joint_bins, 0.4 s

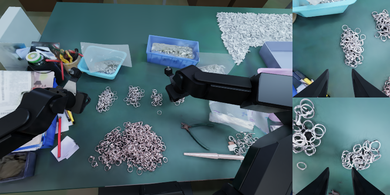R joints 64 147 -69 -107 -120 -44 74, 533 -141 46, 1 0 -100, 38 -92 1, 37. L joints -61 -117 77 123 105 34 -63, 524 237 105, 47 -22 -85, -42 -91 0, 37. Torso joints 240. Base. Camera 264 46 583, 46 -9 -88, -9 -99 6

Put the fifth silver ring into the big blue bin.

129 145 116 114 114 100 117 98 128 128 128 128 128 128 128 98 128 128 128 128
